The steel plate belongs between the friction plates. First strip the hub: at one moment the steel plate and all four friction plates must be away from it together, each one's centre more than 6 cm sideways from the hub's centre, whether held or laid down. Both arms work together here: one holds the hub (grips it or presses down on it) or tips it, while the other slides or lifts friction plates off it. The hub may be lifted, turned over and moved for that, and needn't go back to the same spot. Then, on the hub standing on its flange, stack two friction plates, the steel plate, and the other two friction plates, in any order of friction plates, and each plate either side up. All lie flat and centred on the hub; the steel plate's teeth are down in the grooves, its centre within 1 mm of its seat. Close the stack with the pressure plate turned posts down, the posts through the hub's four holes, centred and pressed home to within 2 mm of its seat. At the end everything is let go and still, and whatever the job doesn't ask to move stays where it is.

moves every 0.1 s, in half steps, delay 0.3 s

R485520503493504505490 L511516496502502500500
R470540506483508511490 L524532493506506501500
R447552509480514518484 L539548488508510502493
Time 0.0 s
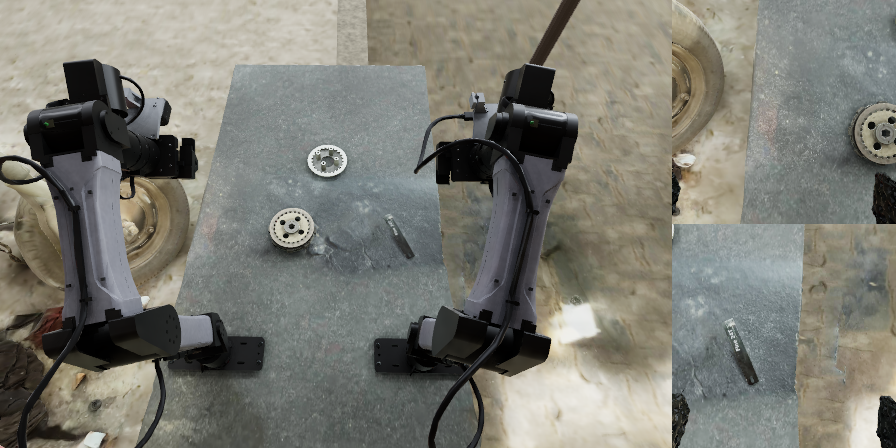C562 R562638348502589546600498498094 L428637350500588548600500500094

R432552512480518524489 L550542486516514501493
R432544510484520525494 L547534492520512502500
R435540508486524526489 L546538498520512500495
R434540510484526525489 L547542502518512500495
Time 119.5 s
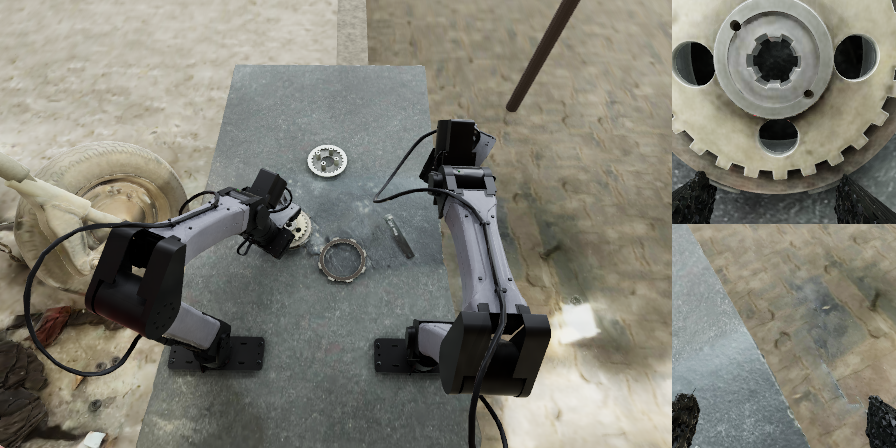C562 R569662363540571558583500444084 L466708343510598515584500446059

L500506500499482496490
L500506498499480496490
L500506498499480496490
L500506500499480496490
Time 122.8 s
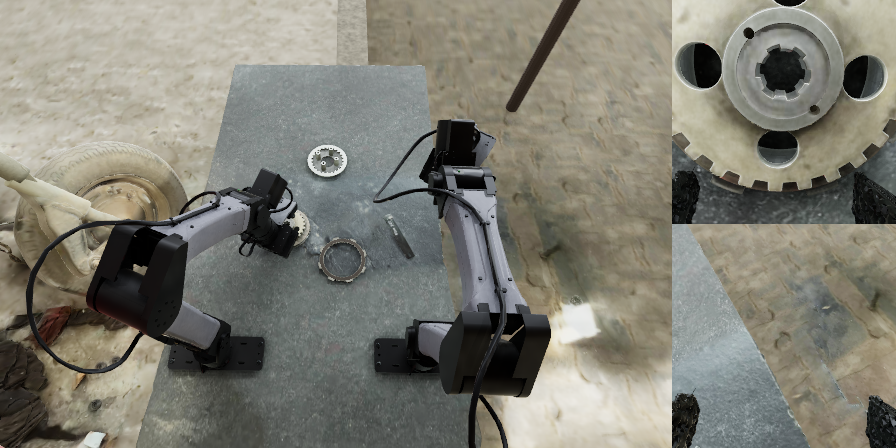C562 R569662363540571558583500444084 L466708344510598516591497459075

L496486491
L494466489500500500500
L495450476498502502500
L495434468
L505422475504506499500
L514418481507508497500
L538426486513516497506
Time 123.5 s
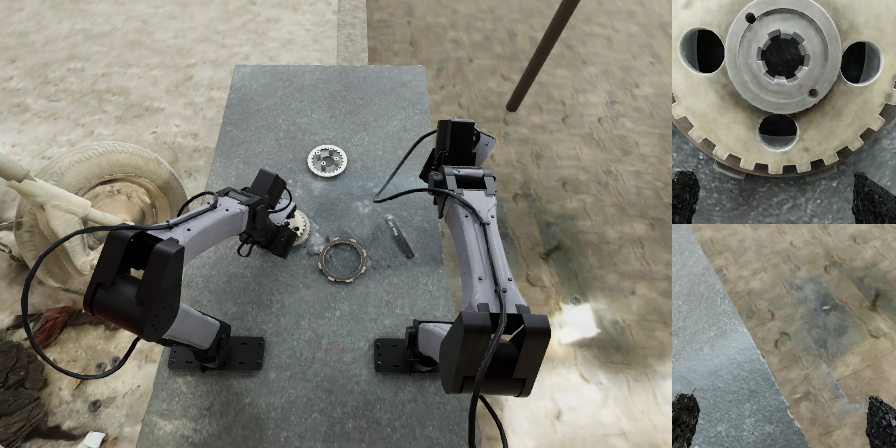C562 R569662363540571558583500444084 L466706343510598516591497459075

L553436491519522496506
L567462476517530496506
L570482468513532497500
L553490473509524496500
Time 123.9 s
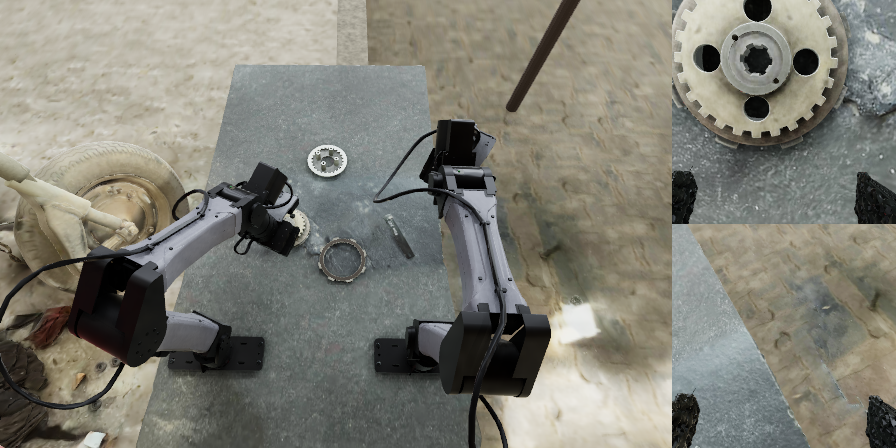C562 R569662363540571558583500444084 L470696341513597521589498454079

L549502472507522497500
L550510466502524500500
L555510455502528500500
L551508454502528502500
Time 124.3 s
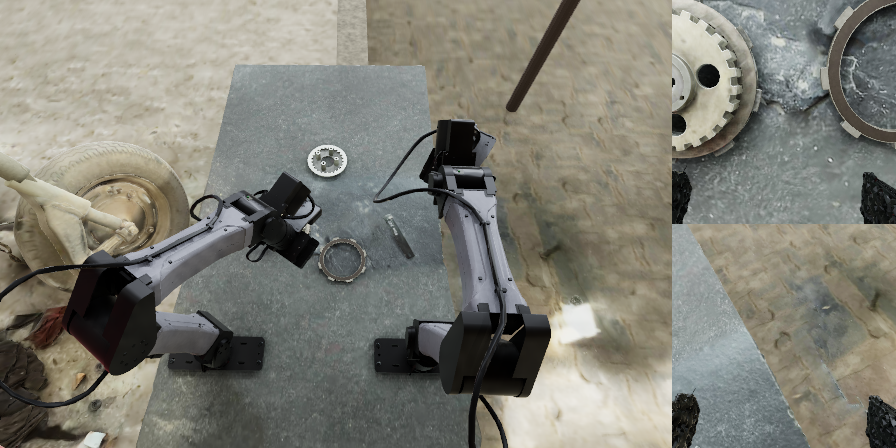C562 R569662363540571558583500444084 L480694336518596522580498440083

L539504459499524504500
L532500464496520507500
L525506477494514511500
L523510489494510511500
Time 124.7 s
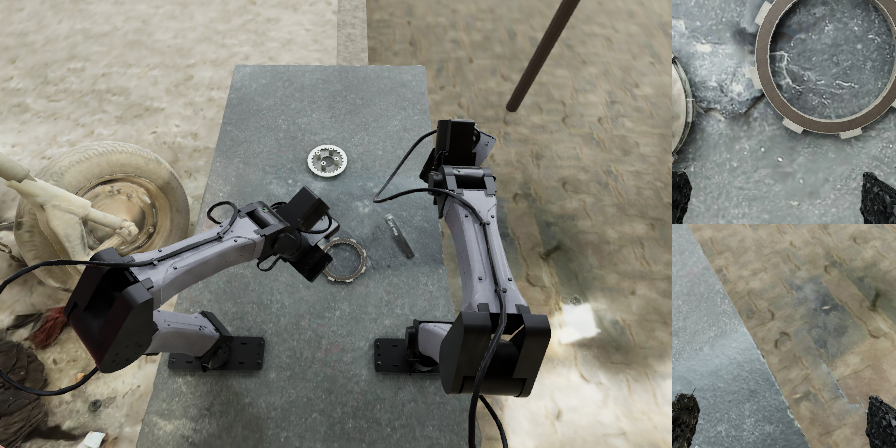C562 R569662363540571558583500444084 L489695329522596519569498428083

L513514497494506511500
L502514498494502511500
L500510498494502509500
L502506500496502509500
